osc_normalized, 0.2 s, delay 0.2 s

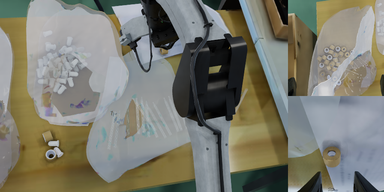R 498 -221 52, 8 -36 -93, 97 22 0, 37. L 279 291 314, 50 -1 -87, -1 -100 0, 98. Camera 9 -5 707, 44 -20 -88, -9 -98 18

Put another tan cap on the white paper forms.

[-0.114, 0.024, 0.048, 0.008, -0.066, -0.081, 0.26, 0.000, 0.000, 0.000, 0.000, 0.000, 0.000, -1.00]
